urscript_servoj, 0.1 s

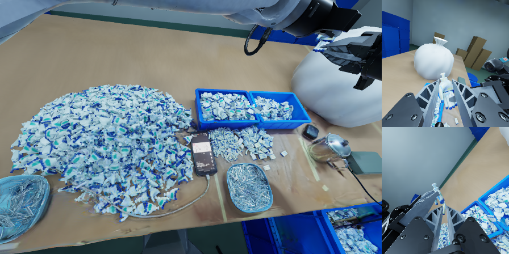R joints 41 39 -30 -127 138 28 -31, 401 -391 344, 90 18 -39, -23 -58 -78, 5. L joints 2 -103 7 -53 -104 13 -18, 425 -398 361, 5 -97 -25, -94 -13 30, 25. Camera 152 -21 470, 47 -20 -86, -15 -98 15
servoj([0.7148, 0.6889, -0.5317, -2.2148, 2.4049, 0.4917, -0.5462]) # right
rq_move(239) # right
servoj([0.0353, -1.7978, 0.1189, -0.9249, -1.8238, 0.2287, -0.3201]) # left
rq_move(178) # left

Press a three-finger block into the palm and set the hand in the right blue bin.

servoj([0.7293, 0.6743, -0.5176, -2.1942, 2.4134, 0.4828, -0.5538]) # right
rq_move(255) # right
servoj([0.0350, -1.8035, 0.1259, -0.9233, -1.8233, 0.2447, -0.3329]) # left
rq_move(255) # left
